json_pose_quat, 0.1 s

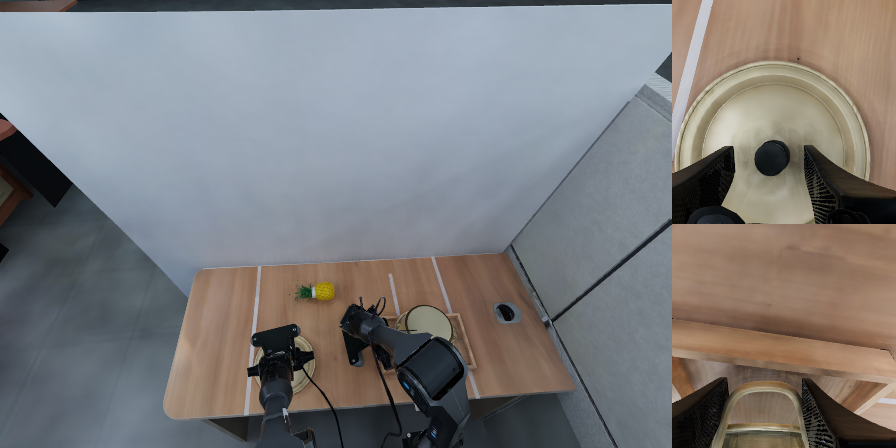R 247 -94 33, 5 -47 -88, 99 16 -3, 55. L 210 200 41, 37 8 -92, 23 -97 0, 53. Camera -72 59 936, 65 -1 -76, -3 -100 -1
{"right": {"position": [0.247, -0.094, 0.033], "rotation": [0.176, 0.625, 0.741, -0.171], "gripper": 0.055}, "left": {"position": [0.210, 0.200, 0.041], "rotation": [0.020, -0.974, -0.112, -0.193], "gripper": 0.053}}

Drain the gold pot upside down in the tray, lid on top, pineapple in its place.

{"right": {"position": [0.247, -0.096, 0.022], "rotation": [0.177, 0.626, 0.741, -0.167], "gripper": 0.070}, "left": {"position": [0.216, 0.200, 0.029], "rotation": [0.020, -0.975, -0.112, -0.193], "gripper": 0.012}}
